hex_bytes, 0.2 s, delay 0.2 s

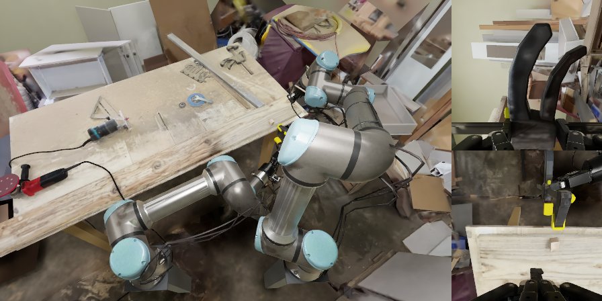R 304 831 821, -17 94 30, -87 0 -49, 0. L 289 1128 712, 65 -2 76, 2 100 1, 56. Camera 1034, -1 84 55, 100 2 0

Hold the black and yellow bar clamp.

8248408447F3864805FFE7A27FA81C800800800CF1
